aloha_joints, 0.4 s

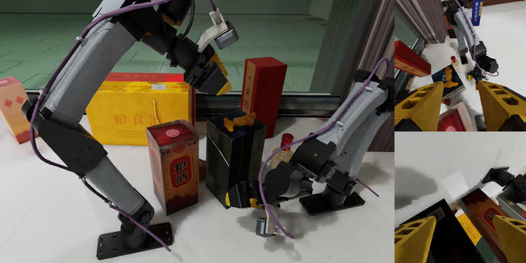R joints 110 79 40 -18 37 -88, -12 17 93, 41 62 -67, -25 79 56, 90. L joints -59 70 112 -83 29 30, 52 64 428, -8 -82 -57, -98 17 -11, 56. Camera -433 238 619, 82 -19 -54, -22 -97 0
[-1.031, 1.223, 1.956, -1.441, 0.510, 0.531, 0.60, 1.919, 1.381, 0.701, -0.310, 0.643, -1.540, 0.97]

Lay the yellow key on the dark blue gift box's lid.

[-1.030, 1.194, 1.944, -1.386, 0.552, 0.540, 0.60, 1.919, 1.381, 0.701, -0.310, 0.643, -1.540, 0.96]
